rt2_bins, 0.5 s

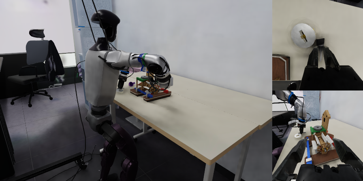R 281 -91 149, 31 94 -14, 95 -32 -1, 67. L 203 195 18, -29 7 -96, -10 99 10, 11. Camera -405 -848 424, 55 76 -33, 81 -59 0

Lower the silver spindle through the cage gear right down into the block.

0 128 128 128 128 128 128 42 129 127 142 128 128 128 255
